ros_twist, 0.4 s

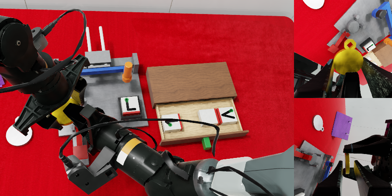R 259 42 155, 67 70 -26, 8 28 96, 24. L 269 56 152, -4 -22 -97, 75 -65 12, 55. Camera 4 4 690, 46 -17 -87, -11 -99 13

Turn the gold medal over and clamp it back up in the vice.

right_twist: {linear: {x: -0.032, y: -0.041, z: 0.015}, angular: {x: -0.01, y: 0.02, z: 0.02}}
right_gripper: {position: 0.025}
left_twist: {linear: {x: 0.000, y: 0.000, z: 0.000}, angular: {x: 0.00, y: 0.00, z: 0.00}}
left_gripper: {position: 0.041}
